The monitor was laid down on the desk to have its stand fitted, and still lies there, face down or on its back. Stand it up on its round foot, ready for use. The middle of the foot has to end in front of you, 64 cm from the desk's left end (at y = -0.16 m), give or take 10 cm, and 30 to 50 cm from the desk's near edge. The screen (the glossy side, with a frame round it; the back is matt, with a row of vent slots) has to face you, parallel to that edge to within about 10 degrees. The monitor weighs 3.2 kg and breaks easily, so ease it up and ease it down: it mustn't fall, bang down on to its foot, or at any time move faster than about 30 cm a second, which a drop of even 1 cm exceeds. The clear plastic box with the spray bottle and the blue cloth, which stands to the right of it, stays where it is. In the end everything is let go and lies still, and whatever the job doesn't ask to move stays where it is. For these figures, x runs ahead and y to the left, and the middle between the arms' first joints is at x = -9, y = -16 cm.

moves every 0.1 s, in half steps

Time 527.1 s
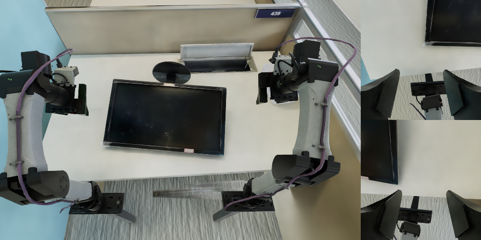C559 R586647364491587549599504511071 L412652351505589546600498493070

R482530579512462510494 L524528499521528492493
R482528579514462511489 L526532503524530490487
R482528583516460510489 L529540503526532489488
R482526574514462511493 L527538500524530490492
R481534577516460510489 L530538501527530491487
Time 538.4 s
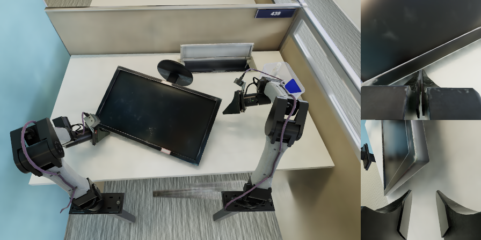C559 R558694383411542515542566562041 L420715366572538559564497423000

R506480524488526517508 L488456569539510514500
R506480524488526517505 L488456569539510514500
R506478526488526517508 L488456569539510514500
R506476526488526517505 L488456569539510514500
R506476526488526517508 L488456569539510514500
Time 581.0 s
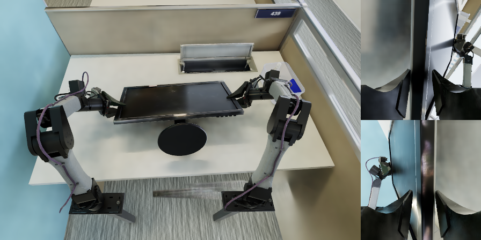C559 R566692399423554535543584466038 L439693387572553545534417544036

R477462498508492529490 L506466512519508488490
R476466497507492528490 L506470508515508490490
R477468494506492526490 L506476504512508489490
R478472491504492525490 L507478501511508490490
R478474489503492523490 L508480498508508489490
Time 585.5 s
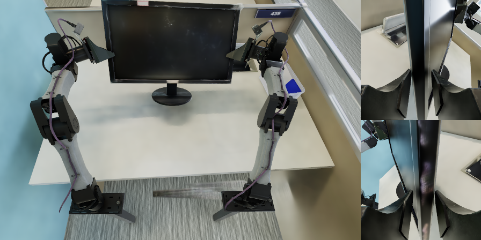C559 R560651434407500537530557576036 L432645426586499550543450425034

R534456550571550486490 L468514548539454511490
R536422544577550483490 L468494543544454511490
R536418544577552483490 L468492539542454512490
R540430547574552487490 L470498538539452510490
R542440548571552489490 L471506540536452509490
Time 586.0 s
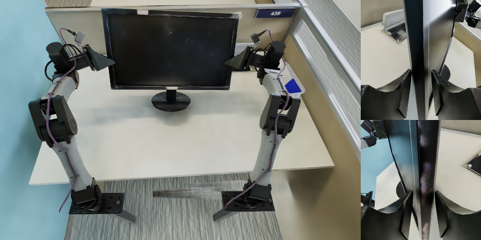C559 R559658429407500537531555577036 L431652422587498550543453423034

R544450552567554491490 L472514541532450506490
R547460552563554492490 L470522542527450504490
R547468552560554494490 L471528544524450503490
R548474554555554497490 L469536545521448501490
R548484554550554497490 L469544545515448499490
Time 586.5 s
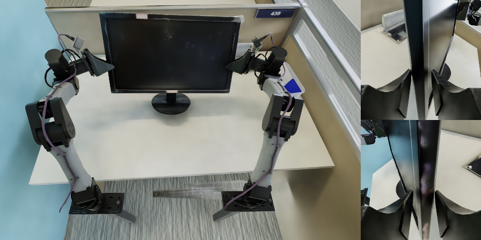C559 R559658423407498537531547582036 L432653416587496550544461419034

R548492554545554500490 L469552545510448497490
R547490561540554500490 L469550554507448496490
R548496563537554502490 L469556554502448495490
R546500564534556501490 L470560556499448494490
R548504563532556502490 L469564554497448495490
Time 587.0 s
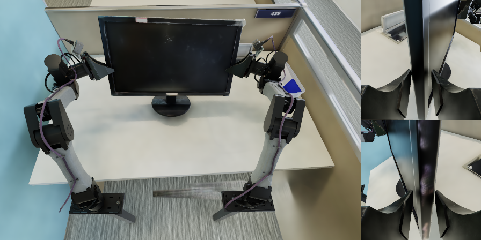C559 R559659419407497536532542585036 L432653412587495549545466417034

R546504569530556502490 L469564558496448493490
R547506570528556502490 L470566560494448492490
R547510570526556503490 L470568560492448493490
R549514569523556502490 L471572557489448492490
R549518569523556502490 L470574556489448492490
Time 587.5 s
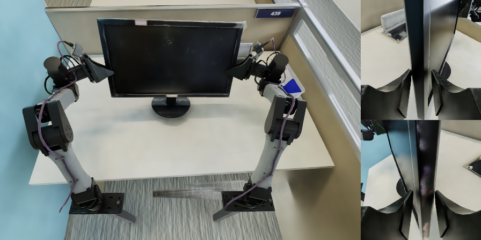C559 R559659417407497536532540586036 L432654410587495549545469417034

R548518572521556503490 L471574557487448493490
R547516575520556503490 L471572562487448491490
R549516578520556503490 L471572566487448491490
R548514581518556504490 L472572568486448489490
R548514581518556504490 L472572568486448489490
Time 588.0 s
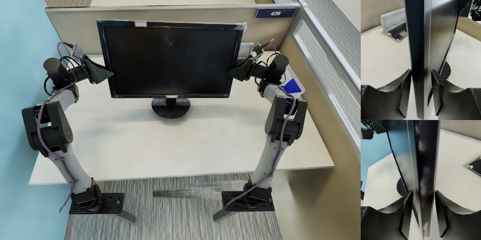C559 R559660416407497536532539587036 L432655409587495549545470416033

R548514581518556504490 L471570566486448489490
R548514581518556504490 L470570569486448489490
R547512584516556505490 L469566572486448489490
R546510586516556505490 L468566574483448488490
R544508587514554506490 L468566574483448488490
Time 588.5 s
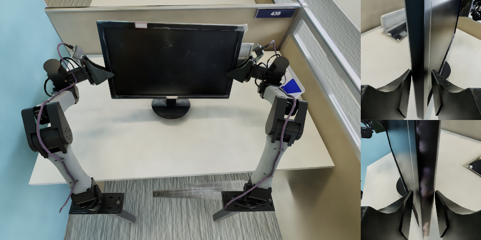C559 R560660415407497536532537587036 L432655408587495549546471416033

R544508587514554506490 L468568574483448488490
R544508587513554507490 L467568575483448488490
R543508588513554507490 L467566577483448488490
R542506586513554507490 L467566577483448488490
R542506586513554507490 L467566577483448488490
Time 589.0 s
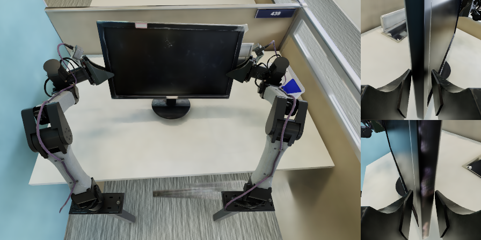C559 R560660415407497536532536588036 L432655408587495549546471416033

R539516572512554505490 L466570565484448490490
R533524557511552504490 L466576553486448494490
R527530545510552502507 L465576542487446496507
R521534537506550499500 L462576540487446496500
R515536535503546501514 L460578541485446497514
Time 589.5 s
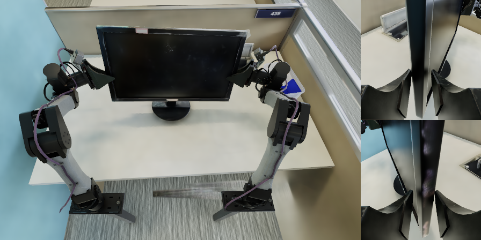C559 R560662410408497538536527589038 L433656403586496550548477415035

R510540533498544501500 L460578541485446497500
R510546533494540501511 L456574542483448497511
R509552531491538500500 L450570543483448497500
R516552541493542499512 L441566552486444498514
R519554542490544498512 L436572551486442498513
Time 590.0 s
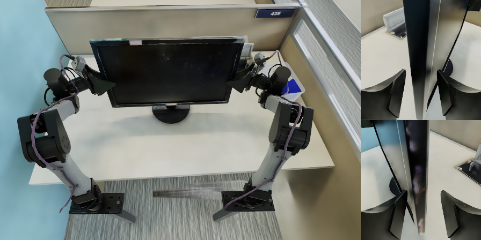C559 R560662407410496544543516589059 L433658400585496553552485416056

R521554537490542498520 L435576544484444499521
R517550529489538496513 L433576536484448499514
R516550523489534496520 L431574533484450499522
R514548520488532495513 L433574527482452500514
R514550518484528499508 L435570526480454497508
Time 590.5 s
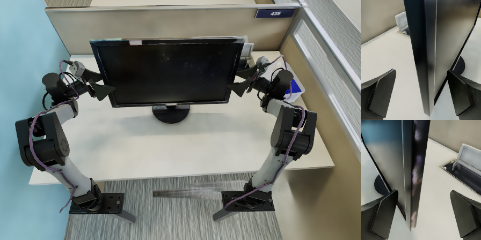C559 R564663407415497553553504585087 L429660399580497559559495420086

R514550520479526502500 L436568528477456494500
R527552518473526505500 L425568525471454492500
R536554513470526506500 L416570520469452491500
R550554501470530506500 L403570504466446490500
R559554492467530506500 L396572494464444491500
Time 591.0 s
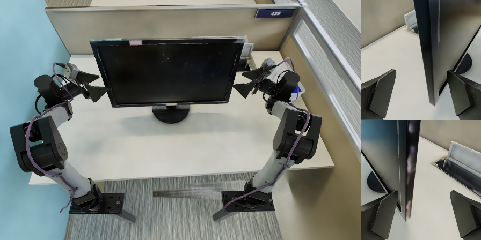C559 R572662405420498560560501580087 L422659397576498565565499424086

R559550475470530502500 L398576476465446493500
R557544462470528499500 L403578464467450497500
R532550470471520501500 L423584476466456495500
R522548469472518503500 L436576472468460494500
R514554466469514505500 L446574469468464494500
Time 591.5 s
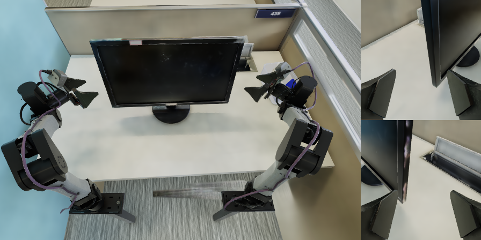C559 R583659397427501569569496573087 L412658388567501574574503433086

R510556466467514506500 L448574468467466492500
R507546470471512506500 L454566472470468493500
R500548473471510506500 L461568480469472491500
R494554476471508508500 L464574482467472488500
R495554482469508509500 L464574487467472488500
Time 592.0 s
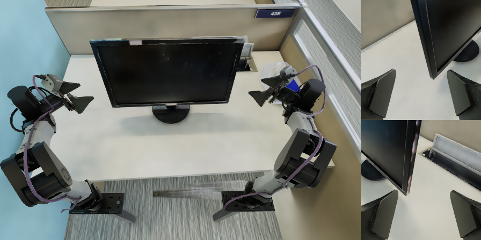C559 R585656391429504571570492571087 L411654380566503575575510434086

R495558489470508511500 L464578496466472486500
R492550488472508512500 L467568497470474486500
R491544487476506510500 L470560493473478487500
R490544489476506510500 L467562497472476485500
R492546497474506511500 L466566504470474486500
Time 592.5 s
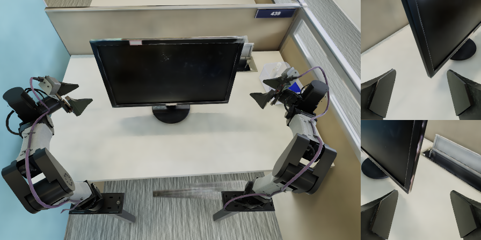C559 R586654387429504571570489571087 L411652377568502574573513433086

R492554502471506513500 L465574511469472482500
R492558506469508514500 L463578515466472481500
R493556508471508515500 L463578515466472481500
R495554507471508515500 L462576517467470483500
R497552508473508514500 L463572519469472484500
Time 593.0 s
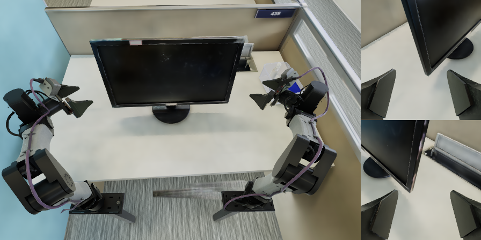C559 R585656387429505570570491571087 L411655376567504574574508433086

R500546509474508511500 L465560520474474489500
R499540507479506511500 L467544519480476492500
R498530505484504508500 L474524515489480496500
R497514504493502504500 L481510512496486502500
R498504501 L488502511499490503500
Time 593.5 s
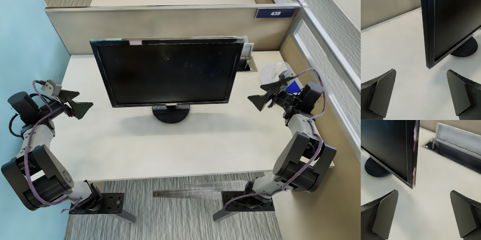C559 R585661388432509572573502569087 L408661378560509579580498440086

L492498506501494502500
L496496505
L499496503
L501496502
L503496501
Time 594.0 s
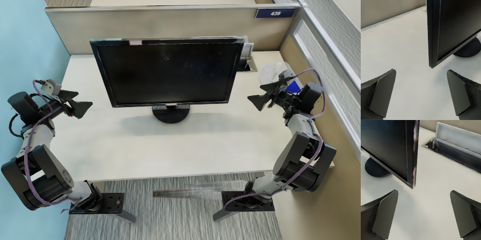C559 R585661388432509572573502568087 L407662378558510581581497442086

L503494501
L503494501
L502494499
L502496499
hold
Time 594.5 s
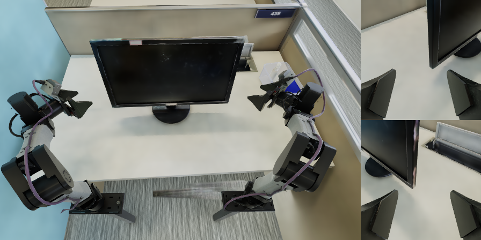C559 R585661388432509572573502568087 L407661378558509581581498442086

hold
hold
hold
hold
hold
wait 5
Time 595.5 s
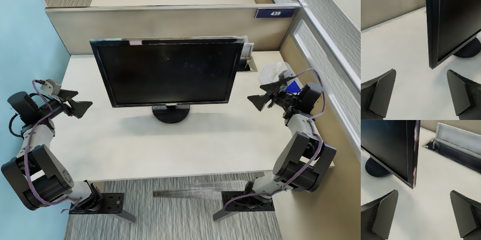C559 R585661388431509572573502569087 L407661378558509581581499442086

hold
hold
hold
hold
hold
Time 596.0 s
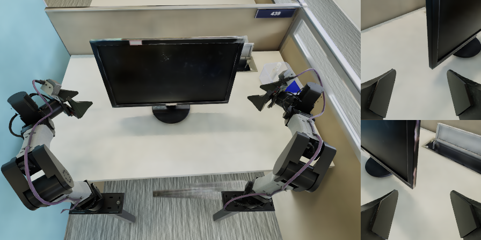C559 R585661388431509572573502569087 L407661378558509581581499441086

done
